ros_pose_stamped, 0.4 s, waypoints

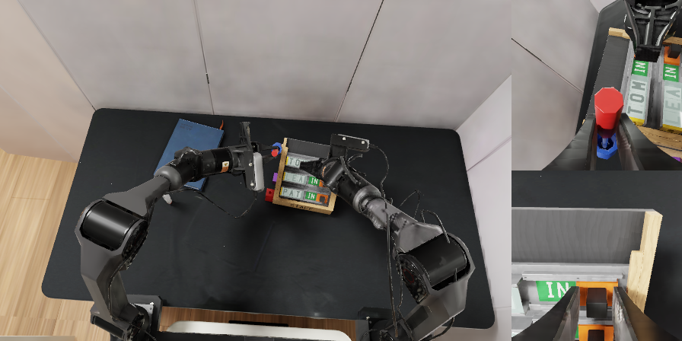R 407 -166 126, 50 -8 -86, -15 -99 0, 23. L 409 -7 199, 39 -84 -38, -82 -13 -55, 14. Camera -15 18 1012, 41 2 -91, 5 -100 1
right_pose: {position: {x: 0.4068, y: -0.1662, z: 0.1258}, orientation: {x: 0.962, y: -0.073, z: 0.261, w: 0.021}}
right_gripper: {position: 0.0234}
left_pose: {position: {x: 0.4095, y: -0.0073, z: 0.1989}, orientation: {x: 0.526, y: -0.644, z: 0.539, w: 0.134}}
left_gripper: {position: 0.0136}

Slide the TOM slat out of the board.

right_gripper: {position: 0.0225}
left_pose: {position: {x: 0.4141, y: -0.0036, z: 0.1913}, orientation: {x: 0.535, y: -0.646, z: 0.530, w: 0.125}}
left_gripper: {position: 0.0000}
